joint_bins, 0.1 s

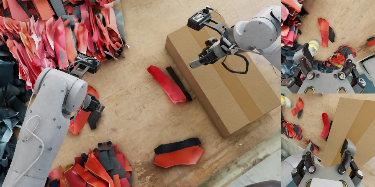R joints -21 -40 27 -76 1 -4 69, 514 -229 172, 18 48 -86, 42 -83 -37, 92. L joints 23 -66 -31 -72 32 -5 -86, 509 142 145, 10 -9 -99, -68 -73 0, 104. Camera 233 65 1119, 24 -9 -97, -34 -94 0

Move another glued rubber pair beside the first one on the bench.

121 139 132 135 141 110 129 232 131 122 132 140 132 123 138 217
